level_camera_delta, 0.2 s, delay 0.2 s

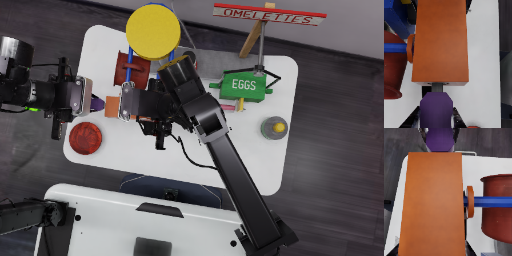R -112 688 77, -66 75 4, 8 2 100, 46. L -230 686 90, 65 76 -6, -9 0 -100, 27. Camera 999, 0 100 5, 100 0 0

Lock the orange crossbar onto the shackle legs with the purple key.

R503504507503501498454 L499500499511500500473
